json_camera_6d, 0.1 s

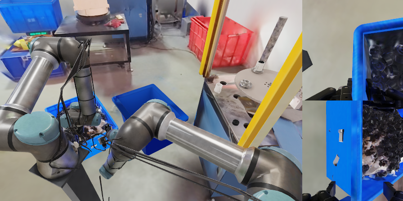R -300 235 1204, -39 13 91, -38 -92 -4, 87. L -499 317 1187, -10 93 36, -55 -35 76, 27. Camera 1236, 0 -75 -66
{"right": {"position": [-0.300, 0.235, 1.204], "rotation": [-0.838, 0.362, -0.407, -0.382, -0.924, -0.036], "gripper": 0.087}, "left": {"position": [-0.499, 0.317, 1.187], "rotation": [-0.831, 0.124, -0.542, -0.547, -0.353, 0.759], "gripper": 0.027}}

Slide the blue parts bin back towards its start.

{"right": {"position": [-0.302, 0.237, 1.208], "rotation": [-0.838, 0.363, -0.408, -0.384, -0.923, -0.031], "gripper": 0.087}, "left": {"position": [-0.502, 0.312, 1.193], "rotation": [-0.831, 0.130, -0.541, -0.547, -0.368, 0.752], "gripper": 0.000}}
